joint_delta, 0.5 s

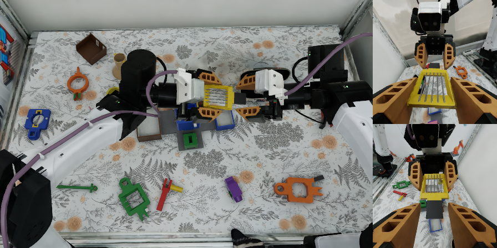R joints 5 88 73 -40 -65 -69, 333 -125 262, 16 92 -35, 97 -7 25, 47. L joints -33 103 73 13 56 29, 336 -70 264, 1 -99 -14, -97 2 -25, 56. Camera 5 -2 845, 42 0 -91, -1 -100 -1

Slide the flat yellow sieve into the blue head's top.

R502496498502502491501 L500500500500500500488
